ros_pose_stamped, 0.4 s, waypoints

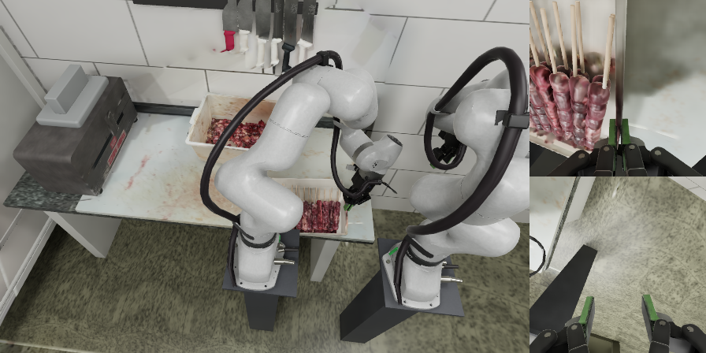R 337 -368 287, -1 0 -100, 49 -87 0, 56. L 252 -80 53, -31 31 -90, 13 -92 -36, 8. Camera -441 196 1189, 58 6 -81, 11 -99 1
right_pose: {position: {x: 0.3366, y: -0.3682, z: 0.2868}, orientation: {x: 0.968, y: 0.252, z: -0.007, w: 0.000}}
right_gripper: {position: 0.0561}
left_pose: {position: {x: 0.2520, y: -0.0803, z: 0.0530}, orientation: {x: -0.970, y: -0.094, z: 0.145, w: 0.174}}
left_gripper: {position: 0.0079}

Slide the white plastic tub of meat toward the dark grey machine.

right_pose: {position: {x: 0.3365, y: -0.3681, z: 0.2868}, orientation: {x: 0.968, y: 0.252, z: -0.007, w: 0.000}}
right_gripper: {position: 0.0564}
left_pose: {position: {x: 0.2674, y: -0.1247, z: 0.0415}, orientation: {x: -0.972, y: -0.125, z: 0.137, w: 0.143}}
left_gripper: {position: 0.0002}
